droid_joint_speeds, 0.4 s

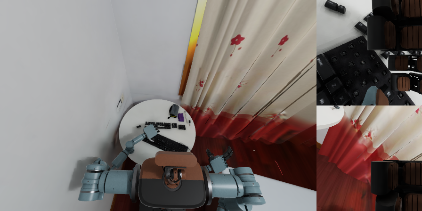R joints 88 -93 32 68 -98 -131 -38, 276 -411 142, 78 1 -62, -4 100 -2, 144, tips -79 -43 124, -125 -204 92, -100 -217 86, -14 -82 62, 6 -92 53. L joints -103 -75 -55 80 -114 -20 -58, 459 112 54, 22 21 -95, 85 -52 8, 17, tips -71 83 100, -70 110 106, -46 116 103, -12 82 60, 8 92 54. Camera -103 67 1176, 64 1 -77, 3 -100 1

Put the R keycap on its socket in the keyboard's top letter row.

[0.00, 0.00, 0.00, 0.00, 0.00, 0.00, 0.00, 0.01, 0.000, 0.000, 0.000, 0.000, 0.000, 0.000, 0.000, 0.000, 0.000, 0.000, 0.000, 0.000, 0.000, 0.000, 0.000, 0.03, -0.03, -0.06, -0.08, -0.05, -0.08, 0.11, 0.90, 0.000, 0.000, 0.000, 0.000, 0.000, 0.000, 0.000, 0.000, 0.000, 0.000, 0.000, 0.000, 0.000, 0.000, 0.000]
